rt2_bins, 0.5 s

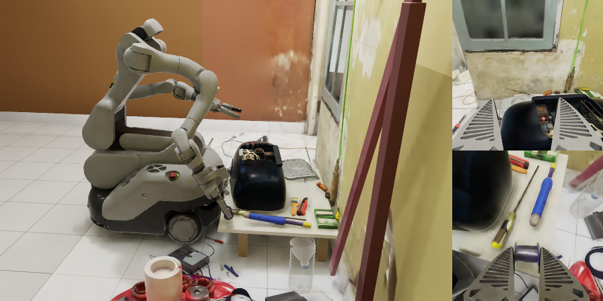R 402 -312 225, 47 12 -87, 28 -96 1, 51. L 408 246 515, 93 1 -37, 0 -100 -1, 119. Camera 549 -1830 1065, -9 93 -34, 99 10 0

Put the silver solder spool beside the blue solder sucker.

0 139 129 110 129 127 124 233 128 128 128 128 128 128 2
